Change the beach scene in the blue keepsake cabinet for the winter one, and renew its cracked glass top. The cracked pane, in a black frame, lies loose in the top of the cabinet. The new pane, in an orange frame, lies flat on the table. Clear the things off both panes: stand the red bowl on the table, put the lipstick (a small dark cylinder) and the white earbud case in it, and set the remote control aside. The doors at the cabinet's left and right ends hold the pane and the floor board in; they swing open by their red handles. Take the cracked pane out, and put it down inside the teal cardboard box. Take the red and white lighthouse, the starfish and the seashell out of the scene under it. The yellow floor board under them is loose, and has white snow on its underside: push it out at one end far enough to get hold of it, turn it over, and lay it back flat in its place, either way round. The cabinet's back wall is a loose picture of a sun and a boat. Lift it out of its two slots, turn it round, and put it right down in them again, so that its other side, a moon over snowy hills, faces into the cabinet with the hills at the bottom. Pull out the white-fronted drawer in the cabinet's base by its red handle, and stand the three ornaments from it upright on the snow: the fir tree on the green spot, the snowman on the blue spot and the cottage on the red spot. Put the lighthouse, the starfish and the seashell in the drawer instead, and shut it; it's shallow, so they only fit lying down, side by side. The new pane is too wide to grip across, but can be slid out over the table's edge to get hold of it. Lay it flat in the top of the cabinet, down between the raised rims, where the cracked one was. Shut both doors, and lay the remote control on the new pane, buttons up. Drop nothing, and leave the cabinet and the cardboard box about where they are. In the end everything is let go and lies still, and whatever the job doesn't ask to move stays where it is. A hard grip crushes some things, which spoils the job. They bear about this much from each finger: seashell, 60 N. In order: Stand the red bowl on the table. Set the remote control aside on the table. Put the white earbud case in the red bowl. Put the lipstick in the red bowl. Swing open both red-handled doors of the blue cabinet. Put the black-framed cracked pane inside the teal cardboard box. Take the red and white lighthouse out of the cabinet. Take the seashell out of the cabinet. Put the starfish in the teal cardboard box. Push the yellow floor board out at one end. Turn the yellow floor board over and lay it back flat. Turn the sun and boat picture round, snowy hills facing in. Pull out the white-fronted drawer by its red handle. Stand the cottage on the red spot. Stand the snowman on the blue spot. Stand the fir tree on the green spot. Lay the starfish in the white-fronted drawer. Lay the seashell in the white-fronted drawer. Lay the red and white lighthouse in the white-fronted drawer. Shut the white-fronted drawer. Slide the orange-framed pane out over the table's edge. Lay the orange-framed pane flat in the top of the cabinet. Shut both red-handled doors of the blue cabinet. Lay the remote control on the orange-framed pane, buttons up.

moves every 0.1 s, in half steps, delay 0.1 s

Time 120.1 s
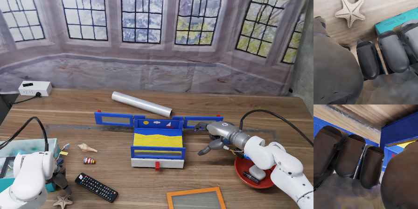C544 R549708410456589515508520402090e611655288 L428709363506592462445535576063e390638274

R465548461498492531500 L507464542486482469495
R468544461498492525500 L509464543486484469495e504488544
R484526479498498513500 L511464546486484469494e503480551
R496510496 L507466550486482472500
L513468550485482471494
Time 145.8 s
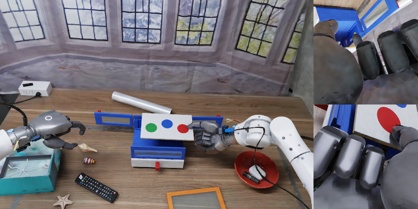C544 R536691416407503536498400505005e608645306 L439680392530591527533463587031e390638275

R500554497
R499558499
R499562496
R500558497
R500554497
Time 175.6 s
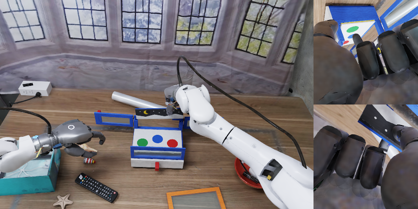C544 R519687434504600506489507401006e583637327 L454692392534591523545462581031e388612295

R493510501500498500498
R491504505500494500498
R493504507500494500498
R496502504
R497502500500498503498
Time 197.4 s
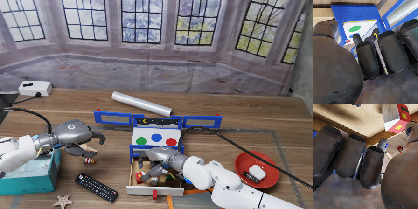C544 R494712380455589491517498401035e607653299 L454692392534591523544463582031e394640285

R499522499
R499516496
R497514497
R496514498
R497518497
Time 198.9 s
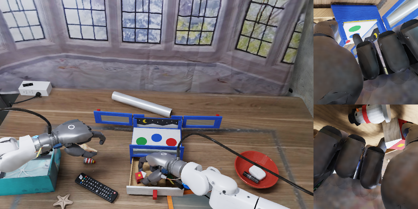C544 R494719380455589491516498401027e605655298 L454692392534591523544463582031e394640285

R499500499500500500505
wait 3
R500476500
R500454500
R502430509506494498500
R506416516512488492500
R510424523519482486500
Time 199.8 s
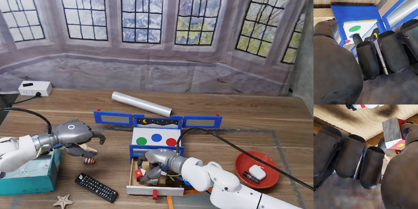C544 R494710379458590490519499402027e607652300 L454692392534591523544463582031e394640285

R513438526524476482500
R517450525524474482500
R518454527524476482500
R521458530522478480500
R522460528522476480500
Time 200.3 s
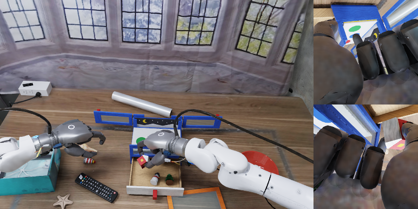C544 R497696385475597503543514411027e611641307 L454692392534591523544463582031e394640285

R525460531524476479500
R528462534523478477500
R526466533521478479500
R528468534524478479500
R532474536524478479500
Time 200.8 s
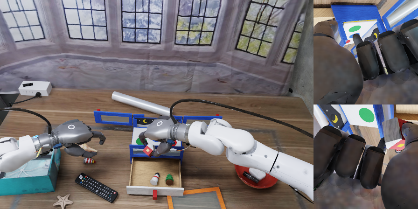C544 R502688391489598517562520424027e612633312 L454692392534591523544463582031e394640285

R531476534522478480500
R532482539524478479500
R532484539524478479500
R532490539521478479500
R529494539522478480500
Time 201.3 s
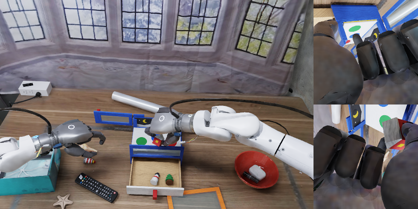C544 R510684399502593537580520444027e612626316 L454692392534591523544463582031e394640285

R527500540522480480500
R529508539522480480500
R527514540522478480500
R527520540522478480500
R526526541522478480500
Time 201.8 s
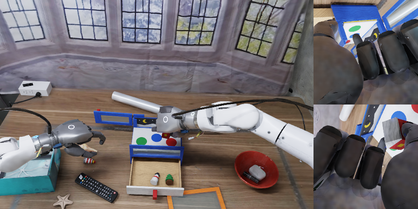C544 R517687410509580559594513468027e610622319 L454692392534591523544463582031e394640285

R526532538521478481500
R516522521512488489500
R508528509503496495500
R501532507
R502536506501498499500
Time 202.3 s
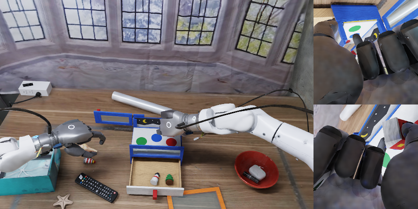C544 R521693415510572568597507479027e608622321 L454692392534591523544463582031e394640285

R504534502
R504528502501498499500
R501518501
R501514501
R500512500
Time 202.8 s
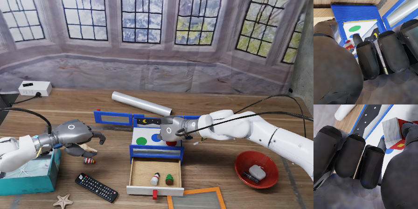C544 R521699416509571570598506480027e607624321 L454692392534591523544463582031e394640285

R500516500
R500516500
R500516500
R501508501500500500518
R500504500500500500518
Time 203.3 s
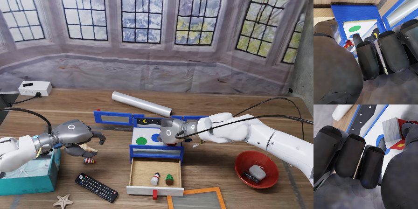C544 R521702416509571570598506481029e606625321 L454692392534591523544463582031e394640285

R500500500500500500509
hold
hold
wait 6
R501480501
R501458501
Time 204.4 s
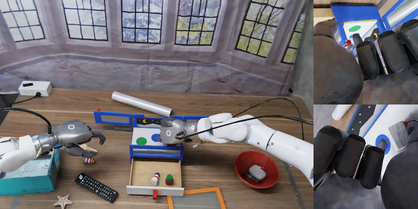C544 R521702416509571569598506481039e606625321 L454692392534591523544463582031e394640285

R494436487494504502500
R483426472486508505500
R473444454481510506500
R472464447480512504500
R479482452481508503500
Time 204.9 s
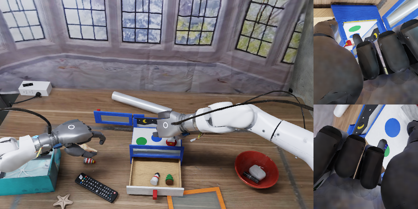C544 R516690406512581557596506472039e608621321 L454692392534591523544463582031e394640285

R476492449483508505495
R475500442478510506495
R475504445480508504500
R482522452480508504500
R480536451478510506500
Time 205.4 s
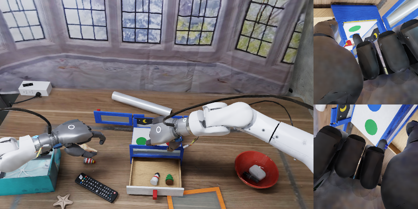C544 R511690394512590542593504464037e608622321 L454692392534591523544463582031e394640285

R483542451480510504500
R487548458483508505500
R489546467483508505500
R492544473484508503500
R496536480489506502500
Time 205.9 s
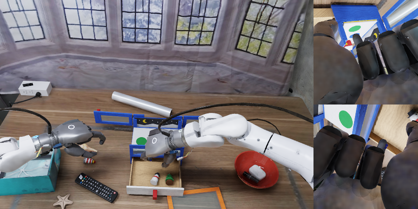C544 R507700384510596526590502457037e607627319 L454692392534591523544463582031e394640285

R498528483491504502500
R498522486493504504500
R496518490494504502500
R499518493496504501500
R499516493496502501500
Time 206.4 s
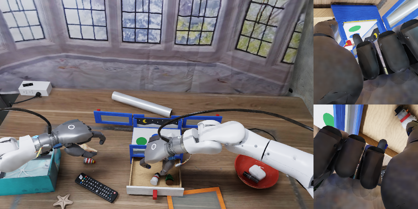C544 R507706381509598519588501453037e607630318 L454692392534591523544463582031e394640285

R499516493496502501500
R499514493496504501500
R499512493
R499506496
hold
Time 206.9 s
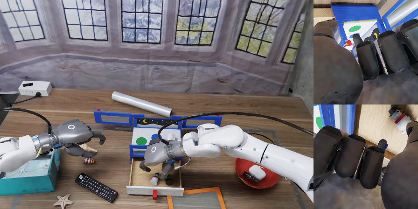C544 R506709379508598516587501451037e606632318 L454692392534591523544463582031e394640285

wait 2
R499514499500496500500
R497528500499494499500
R499536499
R500532500500498500500
R501528499
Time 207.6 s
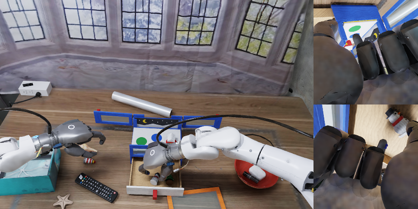C544 R506714379508598516589500454037e604633319 L454692392534591523544463582031e394640285

R501522499
R501514499499498499500
R500512500
R501514501
R501514501
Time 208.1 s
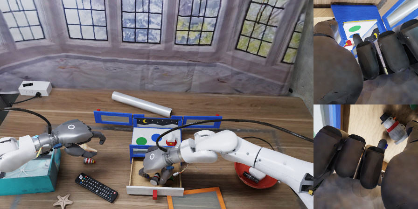C544 R506718379508598516589500455037e603634319 L454692392534591523544463582031e394640285

R501516501
R501512499
R501506499499500501495
R500502500499500501495
R501502501500500500489
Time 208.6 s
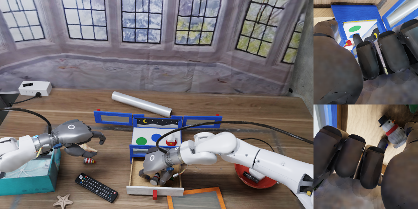C544 R506720379508598516589500455033e602635319 L454692392534591523544463582031e394640285

R500500500500500500489
R500500500500500500489
R500500500500500500491
R500500500500500500495
R500500500500500500495
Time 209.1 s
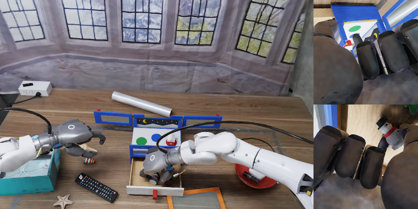C544 R506721379508598516589500455022e602635319 L454692392534591523544463582031e394640285

R500500500500500500495
R500500500500500500505
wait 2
R496494501500512500500
R491490502500524500500
R487490501501530501500
R486494499501534501500
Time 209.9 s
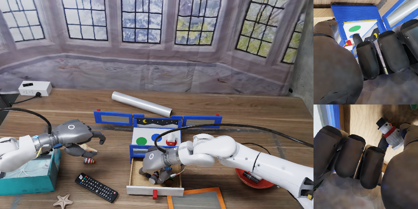C544 R505720380510598515583500445022e603637317 L454692392534591523544463582031e394640285

R485498498499536501500
R483500496499536501500
R480498499500534503500
R479498497500534503500
R483498499499534501500
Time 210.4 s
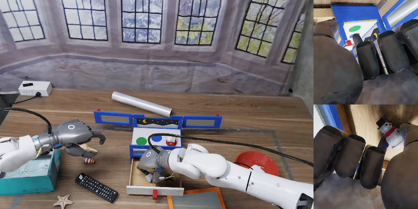C544 R502719381515598511559500419022e601645312 L454692392534591523544463582031e394640285

R482498497499534501500
R486498499500536503500
R486500496500536503500
R488502495499534501500
R486504496499534501500
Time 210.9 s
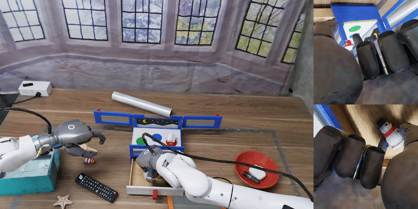C544 R499719382517598507533501406022e593652310 L454692392534591523544463582031e394640285

R490506501499536501500
R493508498499536501500
R495510497499532501500
R497514497497528500500
R500512497499516499516
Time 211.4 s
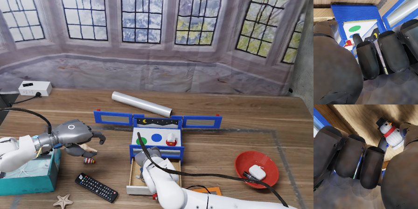C544 R497719382517599501503501400022e580658310 L454692392534591523544463582031e394640285

R500506500500506500516
R503504500500502500507
hold
hold
hold
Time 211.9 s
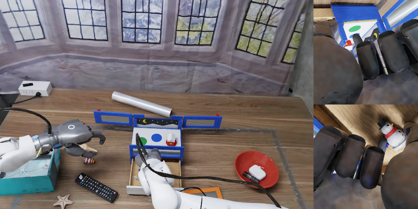C544 R497721382517599500498500400031e579659309 L454692392534591523544463582032e394640285

R501500501499500511500
R503500500500498524500
R510502499500500530500
R510500499499500533500
R507500499501498534500
R511500501499500533500
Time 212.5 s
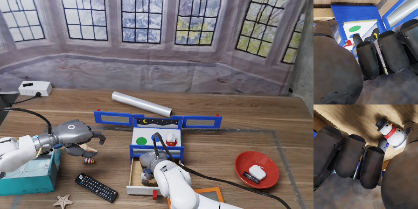C544 R497721382494600500500500400031e587662301 L454692392534591523544463582032e394640285

R513502499499500533500
R511500501499500533500
R513502502500500530500
R513502502501500528500
R513504502500500516495
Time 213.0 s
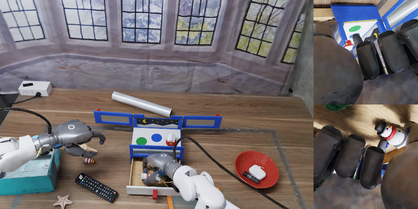C544 R497720382465594500502500400031e596665290 L454692392534591523544463582032e394640285

R513506502500502503495
R504500502500500500489
R501498501500500500489
R501498501500500500490
R501498501500500500492
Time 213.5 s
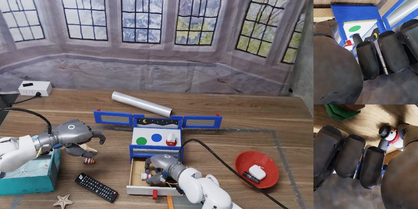C544 R499721382461592500501500400017e598665287 L454692392534591523544463582032e394640285

R501498501500500500493
R500498500500500500495
R500500500500500500495
R500500500500500500505
hold
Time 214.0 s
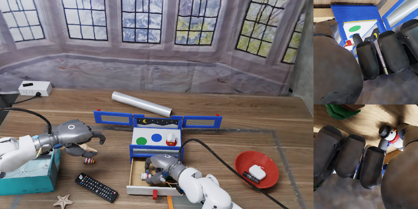C544 R499721382461592500501500400017e598665288 L454692392534591523544463582032e394640285

hold
hold
R500478500
R500454500
R502416509506496495500
R505394517511492488500
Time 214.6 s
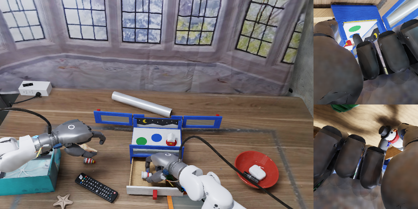C544 R499716381463593499502499400017e600663289 L454692392534591523544463582032e394640285

R507394529514486480500
R508404533516482473500
R510422539519480470500
R509432543519478470500
R512450543516480470500
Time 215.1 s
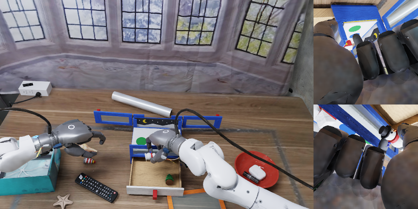C544 R503693389485599507518510402017e603652303 L454692392534591523544463582032e394640285

R513458548516482470500
R514472549515482468500
R511480549515480468500
R508488549515480468500
R510494550515482468500
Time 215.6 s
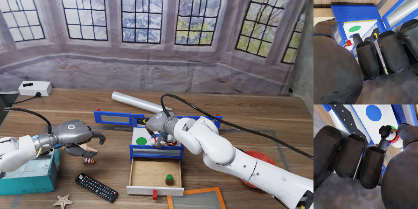C544 R506687399508598518536514408017e601642314 L454692392534591523544463582032e394640285

R508500549513482467500
R509506546513482467500
R507510544513482467500
R506514543513482467500
R502514538512482468500
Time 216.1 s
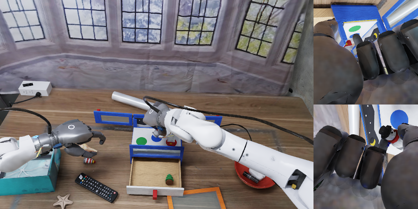C544 R509688411532589533554512417017e596635323 L454692392534591523544463582032e394640285

R502516536512482468500
R501516534513482467500
R500516530513482467500
R496514522513482467500
R496512520512482465500
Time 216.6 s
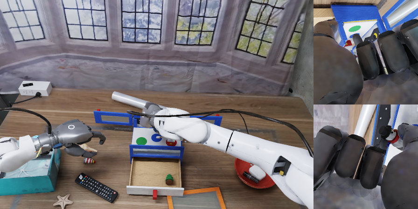C544 R509692420549572549569503428017e588630329 L454692392534591523544463582032e394640285

R492508512512482465500
R492504509513484467500
R493520504508488479500
R494534500502494490500
R500536500500498494500
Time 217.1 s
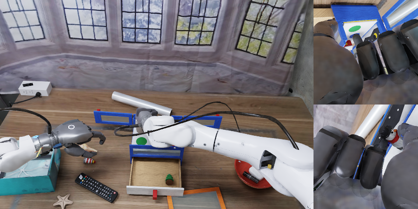C544 R508695423557554562577492437017e581627332 L454692392534591523544463582032e394640285

R497532497502498496500
R497526497
R497522497
R496518498
R496518498
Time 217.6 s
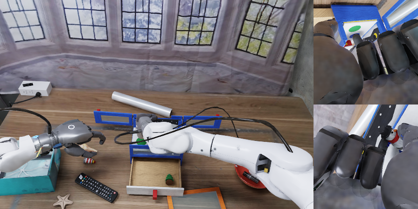C544 R508701423558552563577491437017e579630331 L454692392534591523544463582032e394640285

R497518497
R497518497
R496512498499498499519
R496506498499498499519
R497502497500500500509
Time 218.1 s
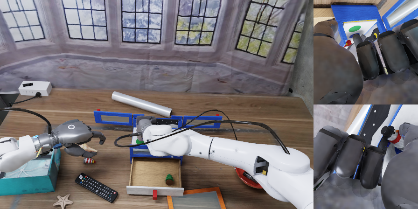C544 R508704423558552563577490437024e579631331 L454692392534591523544463582032e394640285

hold
hold
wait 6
R499478501
R499458501
R503432497496496501500
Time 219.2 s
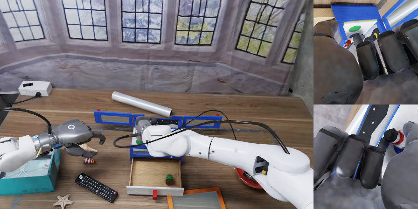C544 R507701422558552563577489438029e580629331 L454692392534591523544463582032e394640285

R510418494491492502500
R515424484484486503500
R517440474478480506500
R519454467476478506500
R522462464476480506500
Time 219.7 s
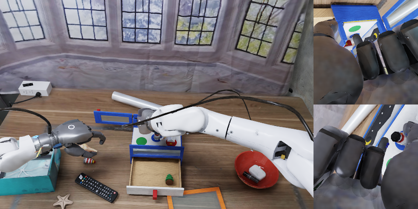C544 R510689414547565559586482452029e589618332 L454692392534591523544463582032e394640285

R521474460476478506500
R524484458476478506500
R523498453474480504500
R523506453474480504500
R521518452474480504500
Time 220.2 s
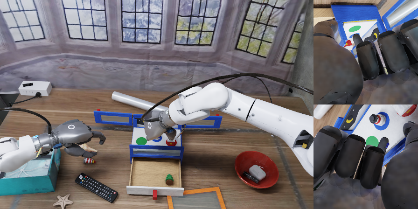C544 R514687400532581550594478476030e595611332 L454692392534591523544463582032e394640285

R524530449473480503500
R520542450473480503500
R518546454476482503500
R512534468483488502500
R509536474484490500500
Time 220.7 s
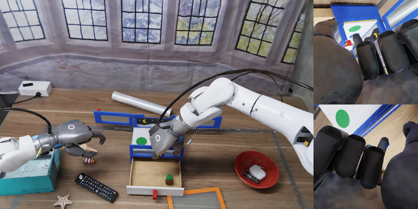C544 R517695389523590537597477496030e594611332 L454692392534591523544463582032e394640285

R504536475486490502500
R506536473486492502500
R506530479487494501500
R504522486492496499500e485490508
R502518490494496500500e490484506
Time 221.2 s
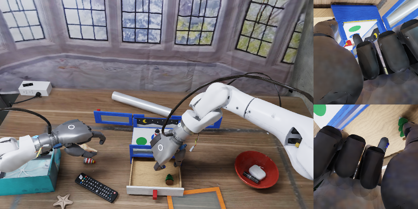C544 R518704383519594528597479507030e590613333 L454692392534591523544463582032e394640285

R507514493496496498500
R506512495
R504512496496498501500
R502512496496496501500
R502514493494498500500e488488505
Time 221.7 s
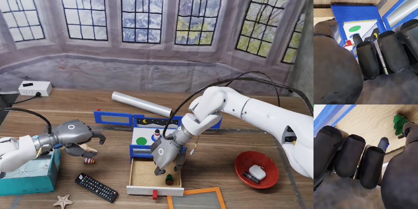C544 R519708381518595526597479511030e588611334 L454692392534591523544463582032e394640285

R502510493e491484505
R507502502
R505498503
R500496503
hold
